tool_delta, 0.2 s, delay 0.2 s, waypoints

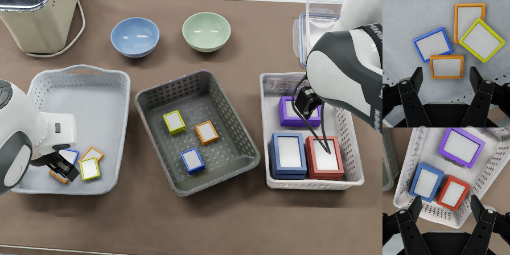R 269 688 423, 1 100 0, 91 0 40, 77. L -314 822 347, -1 100 8, 82 5 -57, 70. Camera 858, -1 88 48, 100 1 0

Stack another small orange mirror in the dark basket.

R500499499 L505499518500499499501
